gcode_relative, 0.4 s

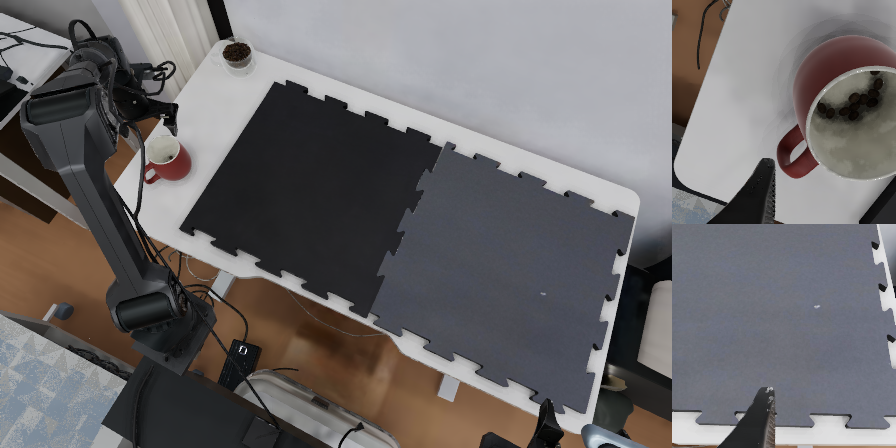R 100 -309 357, 76 1 -65, 4 -100 2, 88. L 325 592 158, -2 -1 -100, 45 -89 0, 98. Camera 6 -2 964, 33 15 -93, 41 -91 0

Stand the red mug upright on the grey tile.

T1 G91 G1 X0.0 Y0.0 Z0.0 A0.0 B0.0 C0.0 S87.6
T2 G91 G1 X-5.6 Y-7.6 Z-34.3 A0.0 B0.1 C0.1 S99.4
